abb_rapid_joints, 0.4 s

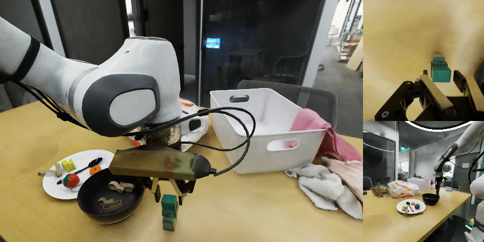R joints -38 -14 15 -146 0 135 -34, 399 -179 86, -1 -5 -100, -18 98 -5, 52. Camera 114 -328 457, 82 33 -47, 36 -93 -2
MoveAbsJ [-38.1,-13.7,15.4,-146.0,0.1,134.6,-34.3], vmax, fine, tool0;
g_MoveTo 52.2;

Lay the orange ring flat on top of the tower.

MoveAbsJ [-36.4,-18.2,16.0,-143.3,1.9,127.3,-35.6], vmax, fine, tool0;
g_MoveTo 52.3;
